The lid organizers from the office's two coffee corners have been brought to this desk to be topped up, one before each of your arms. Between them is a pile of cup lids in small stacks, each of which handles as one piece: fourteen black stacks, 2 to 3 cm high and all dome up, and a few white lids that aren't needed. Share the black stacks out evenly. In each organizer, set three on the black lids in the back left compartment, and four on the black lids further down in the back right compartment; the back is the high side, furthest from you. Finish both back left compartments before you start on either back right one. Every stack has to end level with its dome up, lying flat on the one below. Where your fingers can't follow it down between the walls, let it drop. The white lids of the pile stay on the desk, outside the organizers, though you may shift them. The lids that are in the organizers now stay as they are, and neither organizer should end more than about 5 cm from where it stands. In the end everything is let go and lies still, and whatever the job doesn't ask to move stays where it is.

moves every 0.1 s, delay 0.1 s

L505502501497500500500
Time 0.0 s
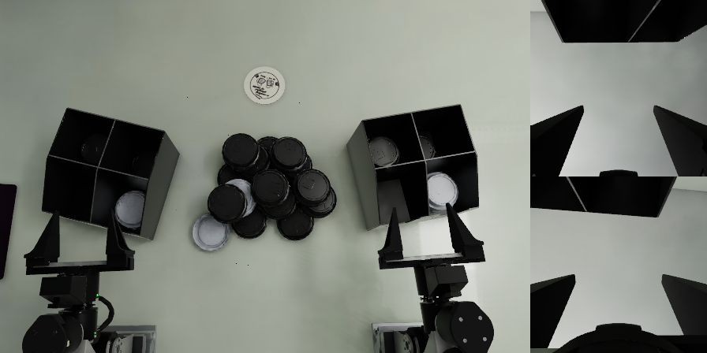C576 R572659280493503600401507493088 L425659276492496600400500492088

L510506502494500500500
L523510504488504501500
L532514505483506501500
L543518507476507501500
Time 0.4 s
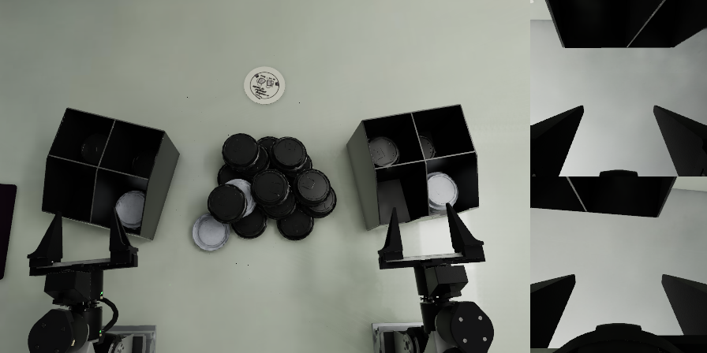C576 R572659280493503600401507493088 L428660277487507599401501487088

L551521508471508502500
L558525509464510503500
L559528508458509505500
L559530509454507506500
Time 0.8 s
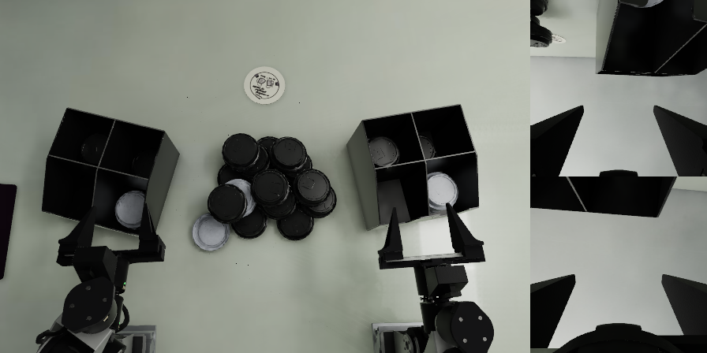C576 R572659280493503600401507493088 L442666279494540591400500493088

L561531509450506506500
L562536509446505506500
L563540510443504506500
L562543510443503506500
